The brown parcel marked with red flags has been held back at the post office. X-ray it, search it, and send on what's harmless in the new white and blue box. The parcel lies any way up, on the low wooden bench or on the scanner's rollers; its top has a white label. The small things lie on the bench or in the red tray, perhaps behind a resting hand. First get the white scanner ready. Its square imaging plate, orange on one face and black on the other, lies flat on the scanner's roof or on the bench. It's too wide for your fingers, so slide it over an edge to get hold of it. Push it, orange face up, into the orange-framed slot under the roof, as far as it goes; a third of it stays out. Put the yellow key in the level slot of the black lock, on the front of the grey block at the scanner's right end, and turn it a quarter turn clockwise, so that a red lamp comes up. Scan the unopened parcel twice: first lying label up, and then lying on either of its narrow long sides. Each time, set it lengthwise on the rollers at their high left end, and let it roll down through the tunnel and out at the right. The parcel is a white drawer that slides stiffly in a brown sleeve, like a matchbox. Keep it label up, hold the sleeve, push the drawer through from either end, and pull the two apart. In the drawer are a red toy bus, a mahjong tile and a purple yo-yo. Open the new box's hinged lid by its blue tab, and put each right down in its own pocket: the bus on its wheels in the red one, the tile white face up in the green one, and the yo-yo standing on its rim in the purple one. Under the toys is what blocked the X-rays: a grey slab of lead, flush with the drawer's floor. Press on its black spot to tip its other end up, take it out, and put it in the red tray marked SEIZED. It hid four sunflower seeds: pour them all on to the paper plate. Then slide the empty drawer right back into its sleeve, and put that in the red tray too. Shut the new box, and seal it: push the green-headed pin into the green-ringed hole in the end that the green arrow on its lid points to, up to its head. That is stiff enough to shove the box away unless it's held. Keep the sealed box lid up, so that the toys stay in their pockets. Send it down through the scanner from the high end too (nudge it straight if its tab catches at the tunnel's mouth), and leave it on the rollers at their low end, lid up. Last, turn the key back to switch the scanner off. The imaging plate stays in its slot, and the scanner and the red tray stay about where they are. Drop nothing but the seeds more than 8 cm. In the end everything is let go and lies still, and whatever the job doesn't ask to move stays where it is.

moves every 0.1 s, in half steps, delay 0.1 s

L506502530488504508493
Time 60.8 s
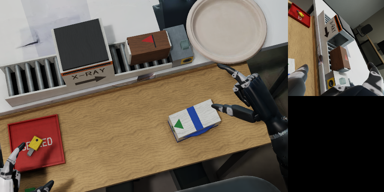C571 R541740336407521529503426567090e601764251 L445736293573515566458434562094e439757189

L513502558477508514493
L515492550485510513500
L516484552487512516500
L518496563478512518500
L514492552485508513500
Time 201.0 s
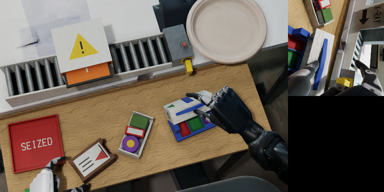C571 R530768338419547536466413537058e614750269 L457781296570548553440499580077e479768205

R478498530
R484498519
R490490498e504490511
R497482483e518488503
R508468471
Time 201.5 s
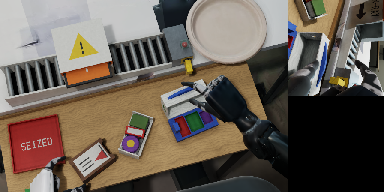C571 R527767341419547536466413537058e612749273 L457781296570548553440499580077e479768205

R519462465
R516482472
R511500486
R505508495
R503506496
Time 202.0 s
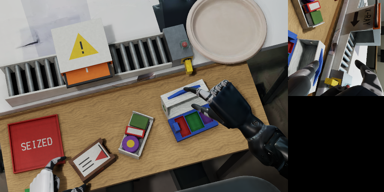C571 R529761337419546536466413536058e617747272 L457781296570548553440499580077e479768205

R502504498
R502504498
hold
hold
hold
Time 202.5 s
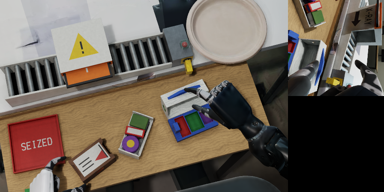C571 R529762336419547536466413536058e617747271 L457781296570548553440499580077e479768205

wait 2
L514488511508510510500
L529474520516522521500
L536470525519526526500
L532470524521526528500
L530472522521526528500
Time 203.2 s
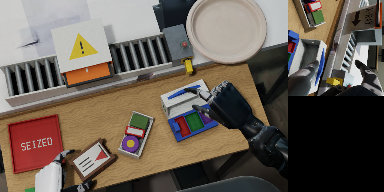C571 R529762336419547536466413536058e617747271 L464776300570553548455480587077e476769205

L530474522519526526500
L529478520519526526496
L527480519521526527500e434498491
L526484515519524528500e421494489
L524490511517526530500
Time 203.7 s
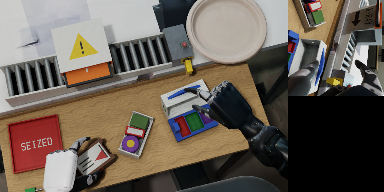C571 R529762336419547536466413536058e617747271 L470771304567560544479459589077e469769205

L524492511519528528500
L522490512519528528500e427488508
L520492512519526526500e419484509
L518496510519526528500
L519500508519526528500
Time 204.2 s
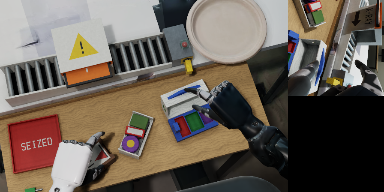C571 R529762336419547536466413536058e617747271 L476768307561568540510443581077e452766206

L521498508519526528500e433480522
L518500510519526526495e422474526
L515504507519528528495
L515506507519526528500
L517504507519526528500
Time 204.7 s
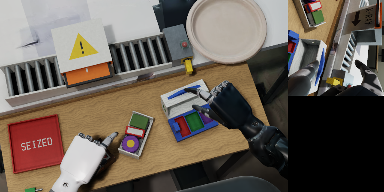C571 R529762336419547536466413536058e617747271 L481769309552575540543436563074e437761213

L517506507519526528500e433464540
L515508509519528528500e434462544
L512510511519526528500
L510510510519526528500
L515510509517526526495e458464549
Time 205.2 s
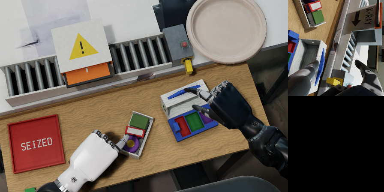C571 R529762336419547536466413536058e617747271 L485770311544579543568440543074e427755221

L514512511519526528495e457462553
L511512514521526528500
L514512513519528526500
L513514515517526526500
L513514515519526526500e476458561
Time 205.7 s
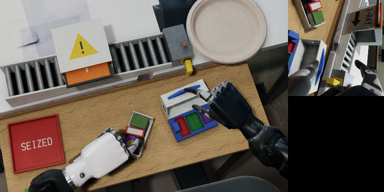C571 R529762336419547536466413536058e617747271 L489774313534581548588455513069e420748234

L515514517519526526500e475454566
L512516521521528530500
L514514525521526528500
L517514526519526526500
L520512522516524521500e502460565
